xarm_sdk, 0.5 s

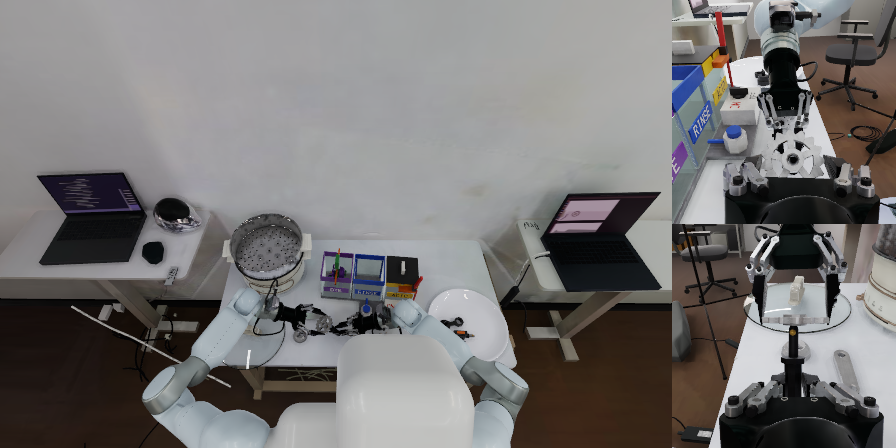R 446 54 89, 0 87 -50, 100 0 0, 20. L 447 96 140, -5 -87 -49, -100 8 -4, 73. Camera -68 36 1339, 64 1 -77, 1 -100 -1
right.set_servo_cartesian([445.7, 54.5, 88.6, -179.5, -60.3, 89.3])
right.set_gripper_position(190)
left.set_servo_cartesian([447.2, 96.3, 139.9, -175.2, -60.5, -98.7])
left.set_gripper_position(688)

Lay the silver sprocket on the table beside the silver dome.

right.set_servo_cartesian([445.5, 50.6, 85.0, -179.1, -60.0, 88.9])
right.set_gripper_position(0)
left.set_servo_cartesian([447.3, 97.0, 143.2, -174.8, -60.6, -99.0])
left.set_gripper_position(302)
